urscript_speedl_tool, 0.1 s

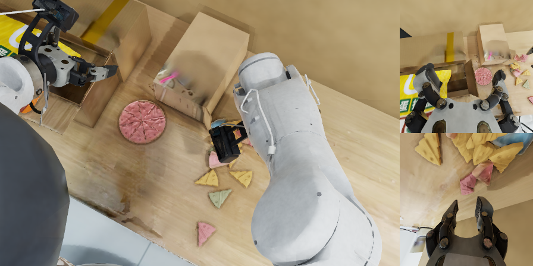R 155 911 362, 18 98 5, -30 0 95, 40. L -207 750 467, 48 56 68, 82 0 -58, 120. Camera 965, 0 93 37, 100 0 0

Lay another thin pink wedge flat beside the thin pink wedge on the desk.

speedl(in_tool([-0.004, 0.003, -0.006, 0.01, -0.04, -0.01]), a=5) # right
rq_move(171) # right
speedl(in_tool([0.000, 0.000, 0.000, 0.00, 0.00, 0.00]), a=5) # left
rq_move(0) # left
